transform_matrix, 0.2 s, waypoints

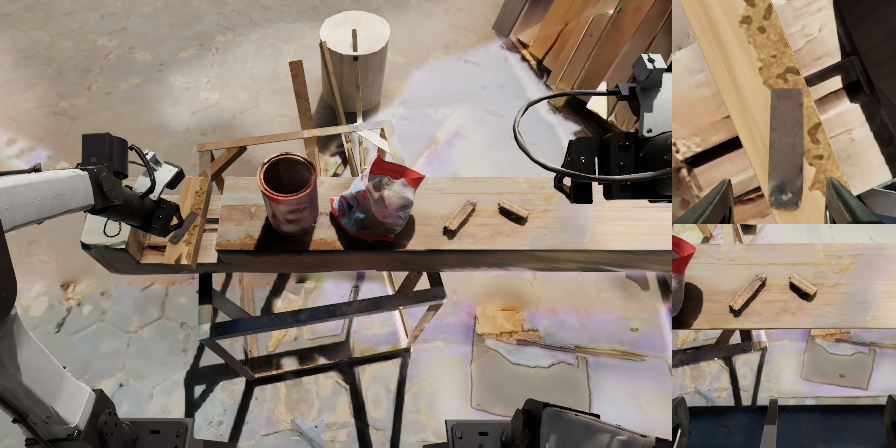R 272 -341 318, 46 -1 -89, 0 -100 1, 98. L 399 310 18, 36 -15 -92, -39 -92 0, 45. Camera -10 -30 703, 50 1 -87, 0 -100 -1
right matrix: 0.888 0.002 0.459 0.272 0.005 -1.000 -0.005 -0.341 0.459 0.007 -0.888 0.318; gripper: 0.098
left matrix: 0.851 -0.388 0.355 0.399 -0.358 -0.922 -0.149 0.310 0.385 0.000 -0.923 0.018; gripper: 0.045

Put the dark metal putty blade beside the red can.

left matrix: 0.839 -0.398 0.370 0.405 -0.362 -0.917 -0.166 0.306 0.406 0.005 -0.914 0.020; gripper: 0.044
